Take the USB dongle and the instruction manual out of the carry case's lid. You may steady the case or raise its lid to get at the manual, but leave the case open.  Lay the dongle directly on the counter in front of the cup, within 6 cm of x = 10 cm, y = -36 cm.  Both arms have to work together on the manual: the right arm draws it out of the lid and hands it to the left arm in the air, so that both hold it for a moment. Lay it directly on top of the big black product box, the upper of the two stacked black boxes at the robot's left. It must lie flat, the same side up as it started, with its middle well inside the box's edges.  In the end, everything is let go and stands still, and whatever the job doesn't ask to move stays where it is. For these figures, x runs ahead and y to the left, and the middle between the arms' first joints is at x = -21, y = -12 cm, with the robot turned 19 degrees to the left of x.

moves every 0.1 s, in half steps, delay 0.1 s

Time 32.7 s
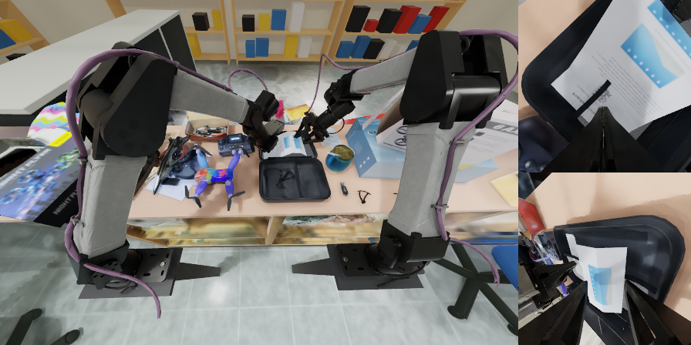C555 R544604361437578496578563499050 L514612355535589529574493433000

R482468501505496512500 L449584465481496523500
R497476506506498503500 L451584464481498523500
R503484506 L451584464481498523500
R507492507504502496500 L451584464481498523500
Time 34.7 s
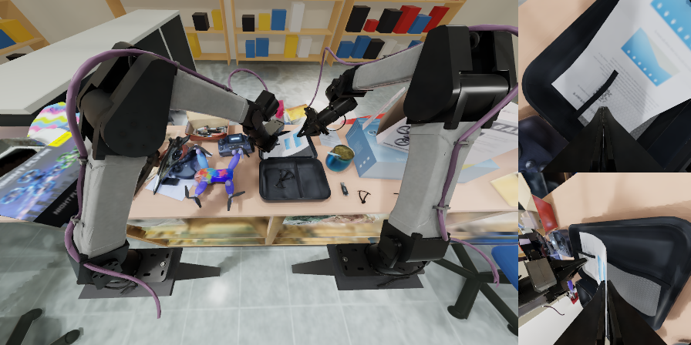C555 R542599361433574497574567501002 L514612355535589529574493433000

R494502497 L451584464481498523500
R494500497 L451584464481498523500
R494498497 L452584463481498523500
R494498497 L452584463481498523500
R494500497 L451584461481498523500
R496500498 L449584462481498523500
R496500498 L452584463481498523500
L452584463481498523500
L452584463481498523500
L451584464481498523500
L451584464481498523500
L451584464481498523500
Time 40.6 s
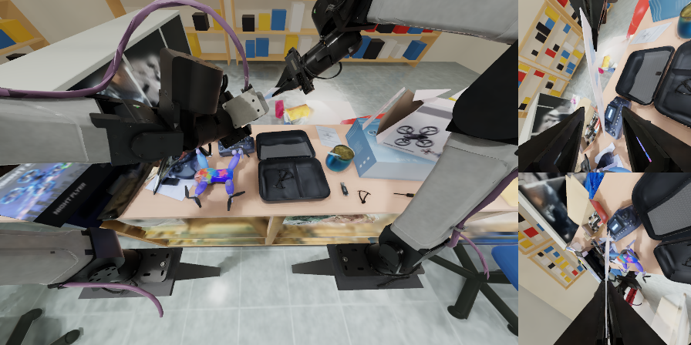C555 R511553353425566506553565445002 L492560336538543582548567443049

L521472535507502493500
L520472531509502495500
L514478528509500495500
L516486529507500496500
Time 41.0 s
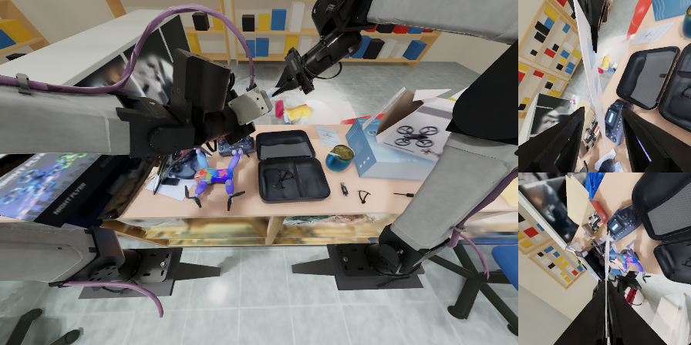C555 R511553353425566506553565445002 L494560340539542582548567443049

L516488529504500496500
L516484532504500496500
L516482532506500495500
L513482526506500495500
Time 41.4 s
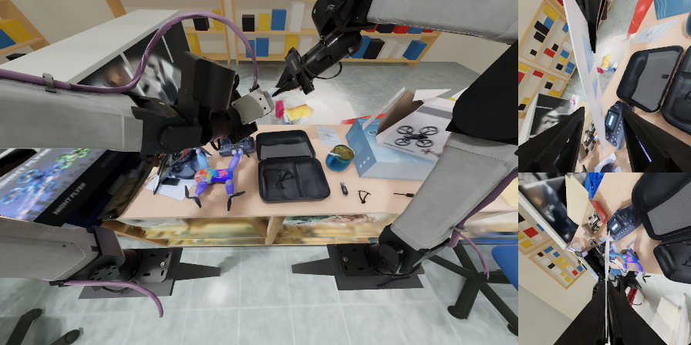C555 R511553353425566506553564444002 L496561342538542582548567443049

L510482520506500497500
L509480516506500497500
L508478515506500497500
L508482515504500496500
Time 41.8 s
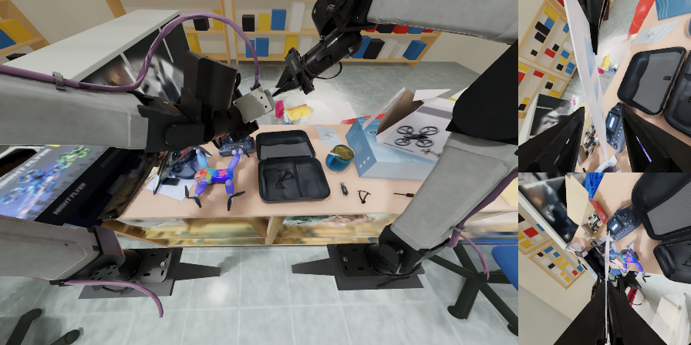C555 R511553353425566506553564444002 L496561343538542582548567444049

L508482515504500496500
L505486512
L504490507
L503496503
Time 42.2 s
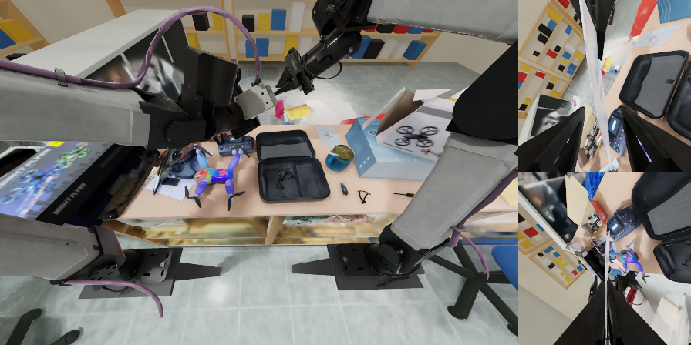C555 R511553353425566506553564444002 L497559345539540583549567445049

hold
hold
hold
hold
L500500500500500500460
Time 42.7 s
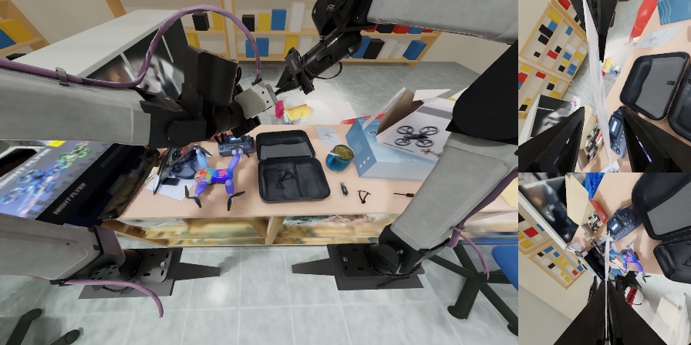C555 R511553353425566506553564444002 L497559345539539583549567445049

L500500500500500500460
L500500500500500500468
L500500500500500500490
hold
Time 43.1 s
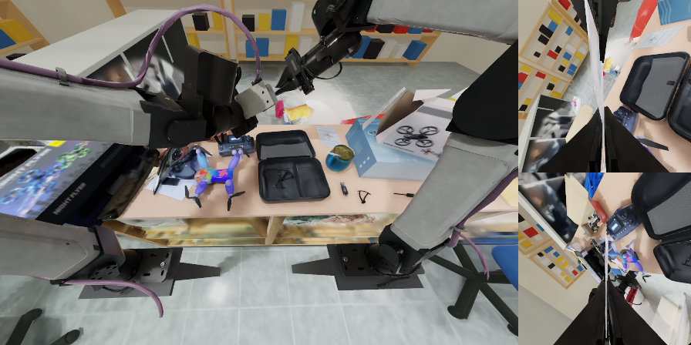C555 R511553352425566506553564444002 L497559345539539583549567445002

hold
hold
hold
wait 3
R497498500501500501539
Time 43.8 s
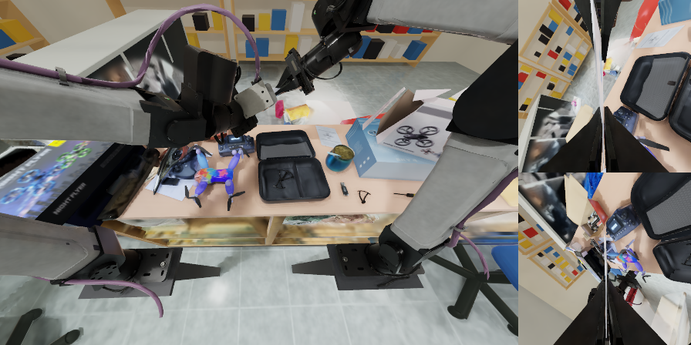C555 R511553352425566506553564444002 L497559345539539583550567445002

R499498501501500501539
R499498501501500501526
hold
hold
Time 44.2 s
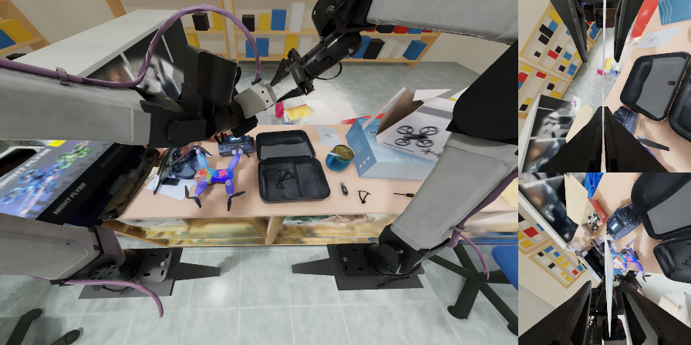C555 R511553352425566505552564444039 L497559345539539583549567445002

hold
hold
R523480498
R544462495
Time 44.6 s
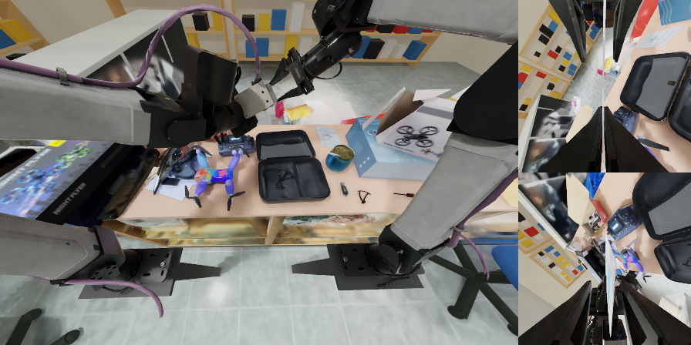C555 R511553353425565506552565445039 L497559345539539583549567445002

R558450493 L468498497497490506499
R560442491 L437494493495482510499
R552446485 L415488491492474512499
R531466480497494497500 L394478488494468511499
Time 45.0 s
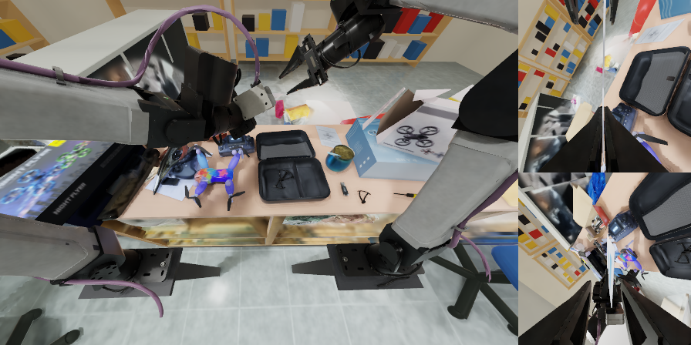C555 R520546354425565509550566444039 L494560345536542583548568444002

R515484481496494498500 L386480488492464512499
R505502485494494497500 L387488487491464514499
R502506490496496498500 L386498485488462516499
R500504494 L383498485488462516499
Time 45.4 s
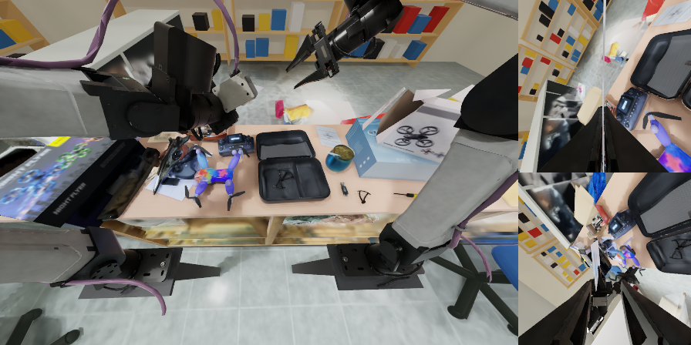C555 R523543352425565508551566445039 L481556344522546586552569450002

R500504497 L386492485489462515499
R500504497 L385484484492462515499
L386478482494462514499
L389478482494462514499
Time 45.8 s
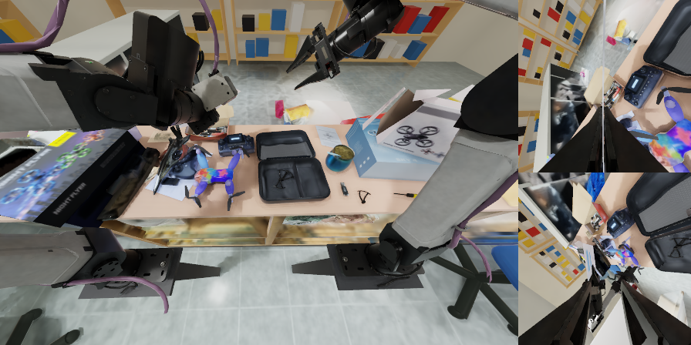C555 R523543351425566506552565445040 L466556342504552585553571454002

R498502504 L388482478494462514499
R498502504 L388484475492462515499
R498504504 L391488473492462515499
R500506503 L389488471494462517499
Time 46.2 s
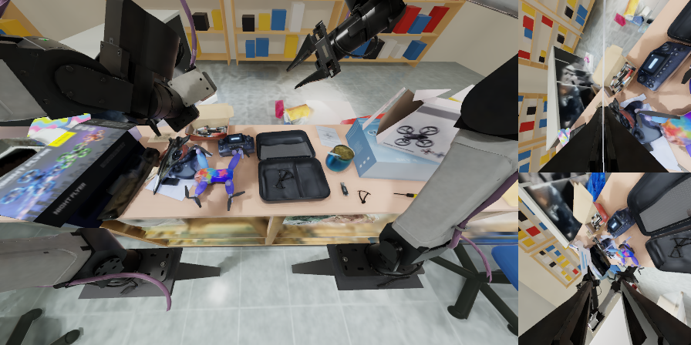C555 R523542351425565507552566446040 L451554341487556582555573459002

R500508503 L388488470494462517499
R500508503 L391488467495464515499
R500506503 L391488464495462515499
R499504501 L393488463495462515499
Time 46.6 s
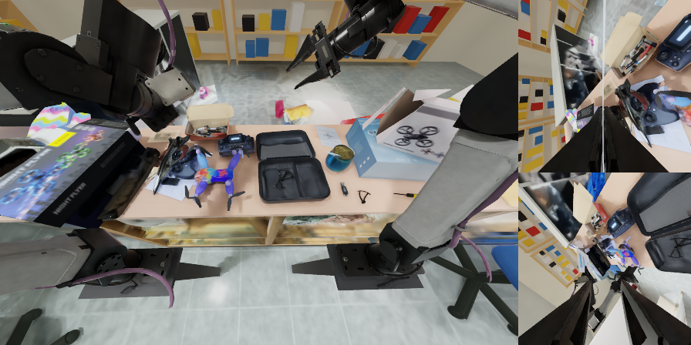C555 R523543351425566506552565445040 L436554338470558576556575465002

L397492462495464515499
L396494460494464517499
L396494457495464518499
L399498455493464520499
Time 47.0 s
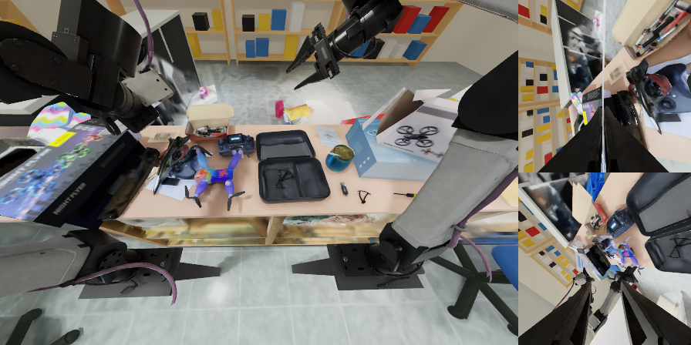C555 R523543352425566506552565445040 L422554334455558568556578471002

L399504452492464521499
L399510446489466521499
L401516445489466521499
L402518440486468521499
